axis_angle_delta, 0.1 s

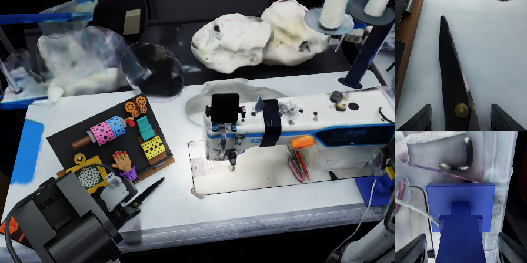R 219 -429 88, 0 -1 -100, -100 1 0, 60. L 259 239 22, 37 -66 -66, -87 -49 1, 48. Camera -95 109 820, 58 -7 -81, -13 -99 0

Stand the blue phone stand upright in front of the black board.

right rotation: 0.66 -0.01 -0.75 0.1; gripper: 5.6
left position: -0.1 -0.1 -0.1; rotation: -0.58 0.63 0.52 0.3; gripper: 4.8
